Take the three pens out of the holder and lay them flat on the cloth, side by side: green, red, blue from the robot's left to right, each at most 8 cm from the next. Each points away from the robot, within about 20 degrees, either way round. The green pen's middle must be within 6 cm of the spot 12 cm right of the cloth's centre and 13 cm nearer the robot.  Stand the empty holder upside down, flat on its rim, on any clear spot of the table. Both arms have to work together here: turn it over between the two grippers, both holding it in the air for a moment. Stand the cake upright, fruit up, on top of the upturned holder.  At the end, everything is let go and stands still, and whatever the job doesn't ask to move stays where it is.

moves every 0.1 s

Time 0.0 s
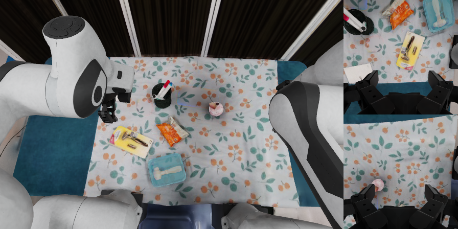C570 R577644300500600502490502401085e565561180 L454649311500600496492496400085e441560196

R487505506501498503460
R474511512501496506460
R462516518501494509460
R467517515500494508467
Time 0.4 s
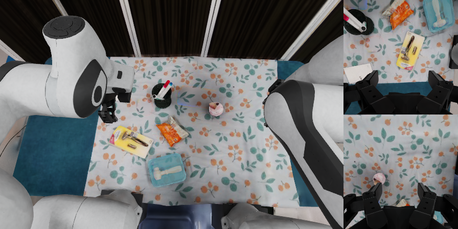C570 R571645303495600504492504400056e567561182 L454649311500600496492496400085e441560196

R466520516500494508477
R465520518501494509486
R460521520501493510500
R468518515501494508500
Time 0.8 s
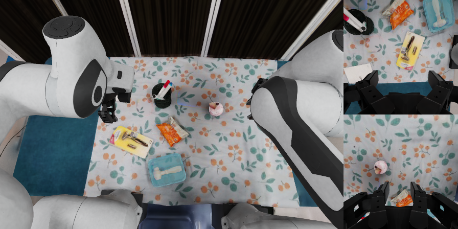C570 R560650308487599505497505400038e569558188 L454649311500600496492496400085e441560196

R467519516500494508500
R465519518501493509500
R460520520501492511500
R469517517501494508500
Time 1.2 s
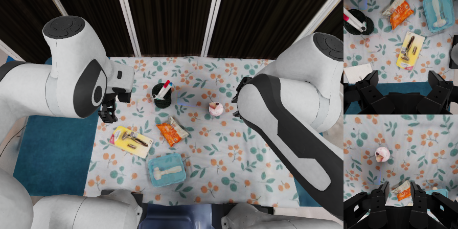C570 R552653311480598506502506400038e571556193 L454649311500600496492496400085e441560196

R468517518500494509500
R466517520501494509500
R461518523501493511500
R469516519501494508500
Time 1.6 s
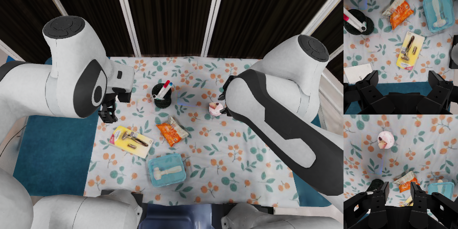C570 R540658316471595506507508401038e571554202 L454649311500600496492496400085e441560196

R468517520500494508500
R466518522501493509500
R461519524501493510500
R470517520501494508500
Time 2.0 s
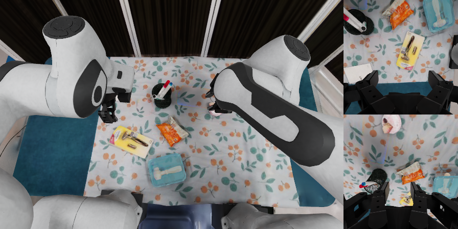C570 R530662321463593505512511401038e571553211 L454649311500600496492496400085e441560196

R468518521501494508500
R466519523501494509500
R461520525501493510500
R470518521501495507500
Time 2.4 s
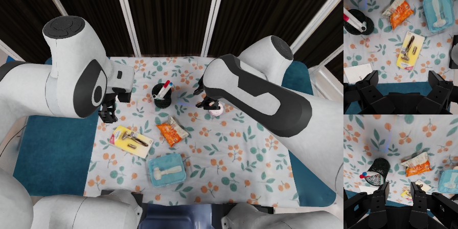C570 R521666325454589504517513402038e568553221 L454649311500600496492496400085e441560196

R468519522501494507500
R466520523502494508500
R460521526502493509500
R469518522502495507500
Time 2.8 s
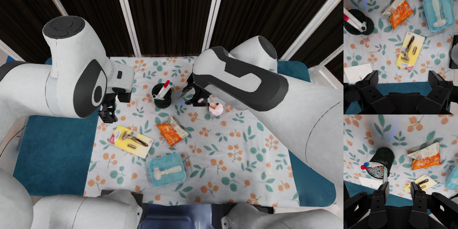C570 R512669329448585502521515403038e565554229 L454649311500600496492496400085e441560196

R468521522502495507500
R465522522502495507500
R462522523502494507500
R467520520502495506500
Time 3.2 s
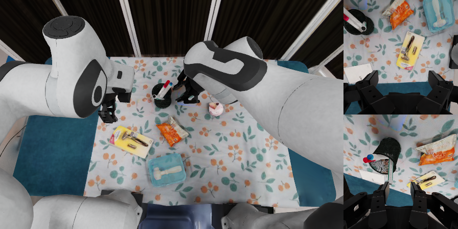C570 R502674335441581501524518405038e560556240 L454649311500600496492496400085e441560196

R469520517501497504500
R473520513501498503500
R476518511
R479517510
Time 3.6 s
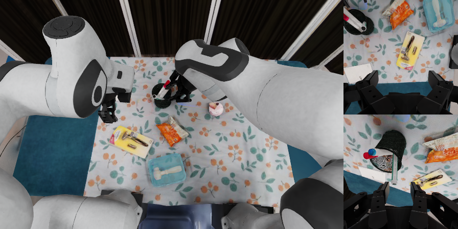C570 R495678338439579499526519405038e557559246 L454649311500600496492496400085e441560196

R482515509
R485513508
R486511507
R487511507
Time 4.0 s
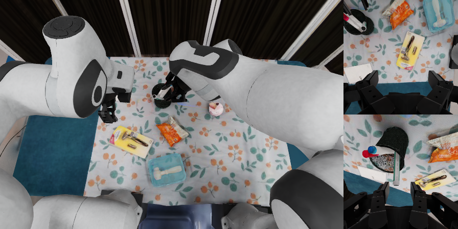C570 R492680339439579499526519405038e555560249 L454649311500600496492496400085e441560196

R488510507
R488511507
R490510506
R492508505
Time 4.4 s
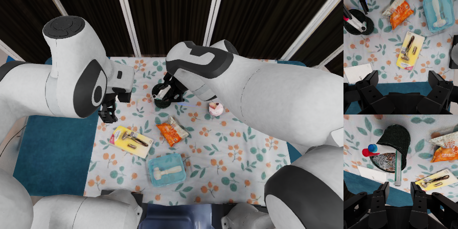C570 R489682339439579499526519405038e554561250 L454649311500600496492496400085e441560196

R494507504
R495506504
R496505504
R496505504
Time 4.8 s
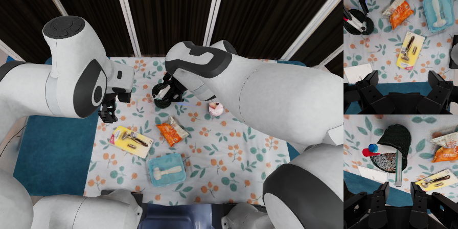C570 R489682340439579500526519405038e554562251 L454649311500600496492496400085e441560196

R496505503
R497504502
R498502501
hold
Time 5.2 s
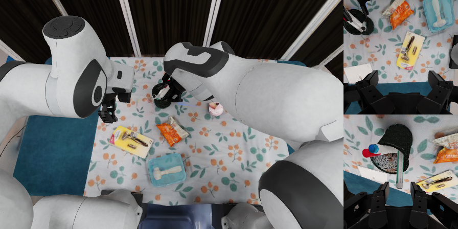C570 R488684340439579500526520406038e553563252 L454649311500600496492496400085e441560196

hold
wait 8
R494508499
R486517499499500501500
R479526498
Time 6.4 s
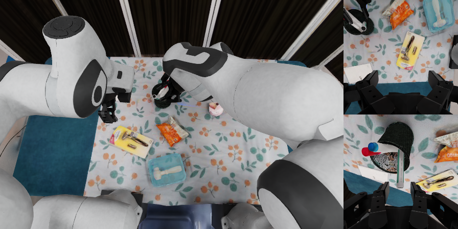C570 R486685340438578500525520405038e552563253 L454649311500600496492496400085e441560196

R475533499
R481527502
R487518504
R494509506
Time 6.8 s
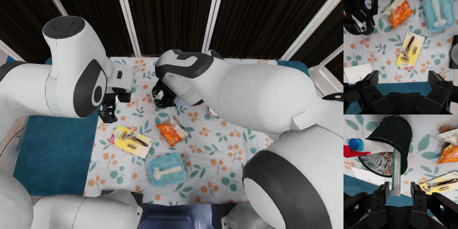C570 R481692339438579499526519405038e549566257 L454649311500600496492496400085e441560196

R497503507
R498501505
R499502504
R500503502500500500462
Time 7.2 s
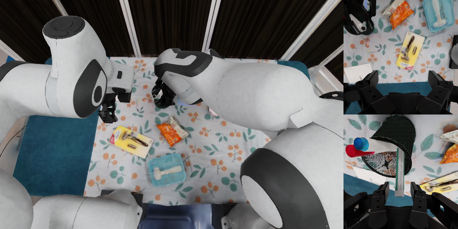C570 R480692340438578500526520405036e548567258 L454649311500600496492496400085e441560196

R500503501500500500462
R501502500500500500466
R501501500500500500476
R501500500500500500486
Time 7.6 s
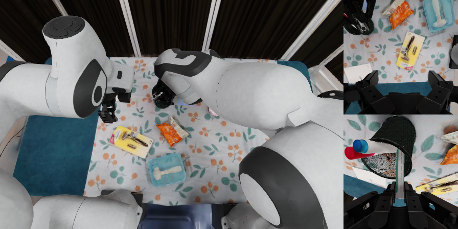C570 R481692340438579500526520405013e548567258 L454649311500600496492496400085e441560196

R501500500500500500487
R500500500500500500487
R500499499
R500499499
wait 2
R496481495
R492462491
R489440488
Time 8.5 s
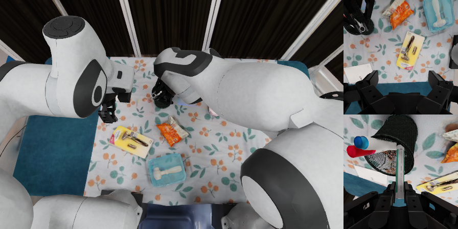C570 R479689341438578501526521406013e549566256 L454649311500600496492496400085e441560196

R488423483
R489414479
R493412476
R499439477497500499490
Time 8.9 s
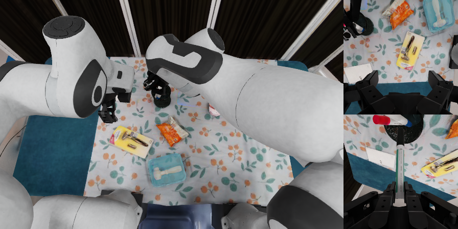C570 R474665341437577502525524406013e553560246 L454649311500600496492496400085e441560196

R505466479496500498490
R508491481495500498490
R508504484495499497490
R507506486495499497490
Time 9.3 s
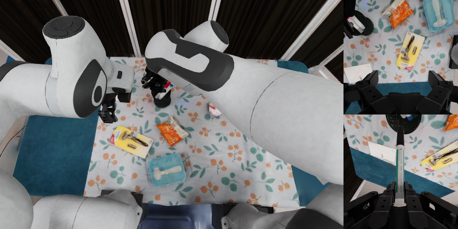C570 R474659338436577502526523406013e555557241 L454649311500600496492496400085e441560196

R506503488496499497490
R505500492497500498490
R504497495
R502496497
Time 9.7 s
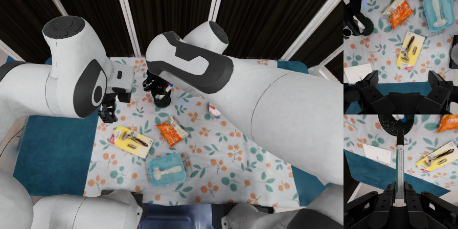C570 R475660336438578499526520406013e556557241 L454649311500600496492496400085e441560196

R501496497
R500498498
hold
hold
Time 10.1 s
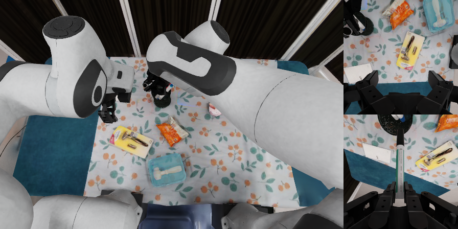C570 R476659335438578499526520406013e556557240 L454649311500600496492496400085e441560196

hold
hold
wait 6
R509501498497507497490
R518503494493513493490
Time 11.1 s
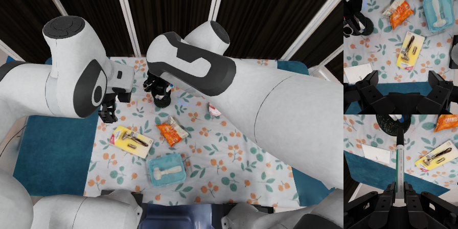C570 R476660335439579499524517404013e556557239 L454649311500600496492496400085e441560196

R527503491491518490490
R531502488490521489490
R532500486490522488490
R533500485490523488490
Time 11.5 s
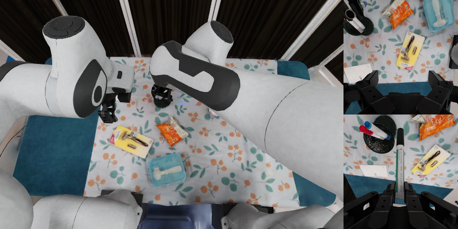C570 R485662332449586500506503400013e559556235 L454649311500600496492496400085e441560196

R533501485490523488490
R534502486490523489490
R535505486490523489490
R536507486490523489490
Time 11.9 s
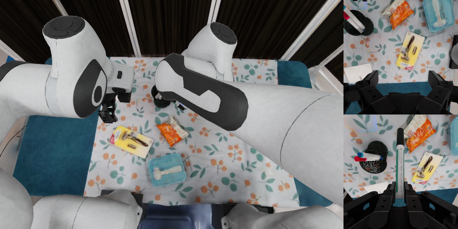C570 R494663329459591500483493402013e561554231 L454649311500600496492496400085e441560196

R536510485489523488490
R535511484488522488490
R534513483488522488490
R533515484488522489490
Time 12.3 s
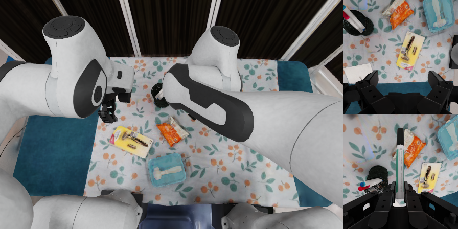C570 R504667325471596497460485410013e563554229 L454649311500600496492496400085e441560196

R533518484488522489490
R532521484488522488490
R532522484488522488490
R531524484487522488490
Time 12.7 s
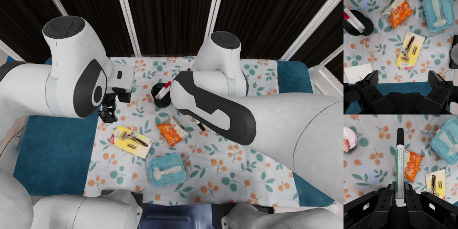C570 R512672321479598492441481422013e563554229 L454649311500600496492496400085e441560196

R530525485487522488490
R530527487487522488490
R530528488487522488490
R530528488487522488490
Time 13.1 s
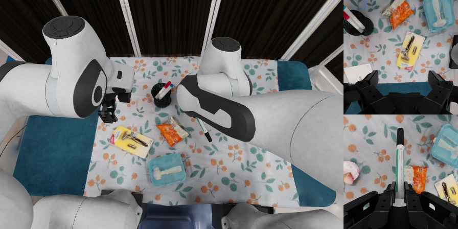C570 R523681316489598482421480442013e563554232 L454649311500600496492496400085e441560196

R530528488487522488490
R530527488487522488490
R530527488487522488490
R530527489487522488490
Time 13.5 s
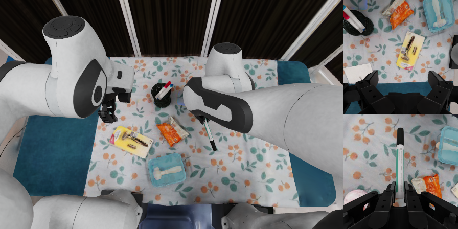C570 R532688311495596472408484464013e562556237 L454649311500600496492496400085e441560196

R530527489487522488490
R530527490487521488490
R530530491487521488490
R530533492487521488490
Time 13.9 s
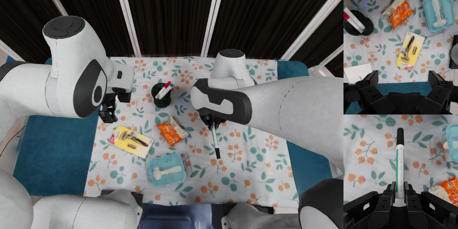C570 R541696306498592461401493487013e562558244 L454649311500600496492496400085e441560196

R522527496490515491490
R517531498492510494490
R512532500495506497490
R509533501497504498490
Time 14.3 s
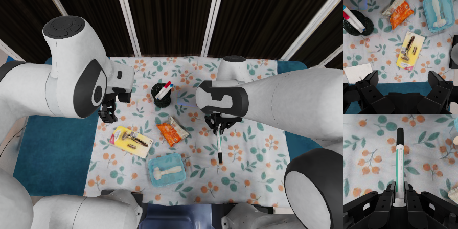C570 R547704304499589454400498498013e561560251 L454649311500600496492496400085e441560196

R507532503498503498490
R506529504499503499490
R504521505
R502518507
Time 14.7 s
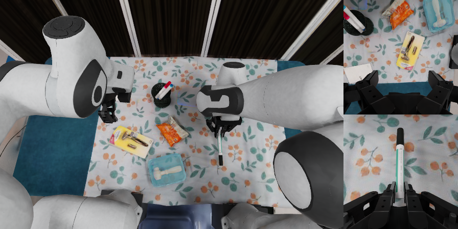C570 R549712302500588452400500500013e560564257 L454649311500600496492496400085e441560196

R500516507
R499515508
R499515507
R499516507
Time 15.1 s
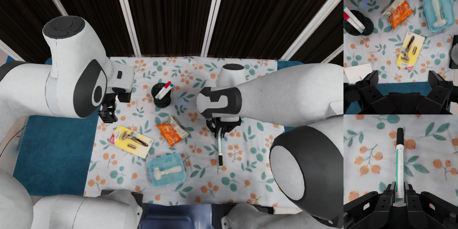C570 R550714302500588452400500501013e560565259 L454649311500600496492496400085e441560196

R499516506
R499515506
R499512506
R498509507
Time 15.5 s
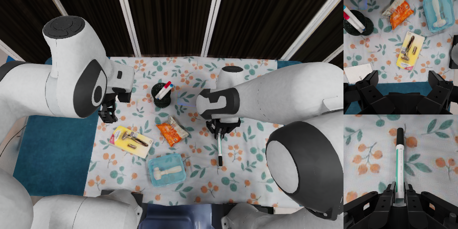C570 R550717302500588452400501501013e560566261 L454649311500600496492496400085e441560196

R498507507
R498506507
R498505507
R498505507
